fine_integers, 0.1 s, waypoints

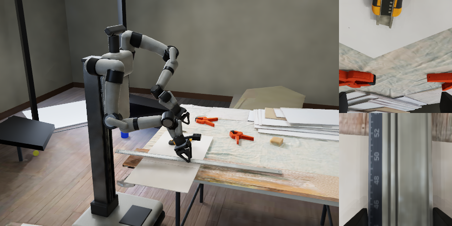R 489 -184 34, 47 4 -88, 14 -99 3, 46. L 387 44 142, 34 48 -81, -81 58 0, 67. Camera 925 -1648 836, -33 88 -34, 94 35 0
48871,-18369,3438,-30369,-2185,-7569,4575,38733,4448,14164,-11675,22720,3858,6664

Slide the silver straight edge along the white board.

48638,-17581,3449,-30285,-1513,-7787,0,38739,4460,14181,-11697,22736,3722,6774
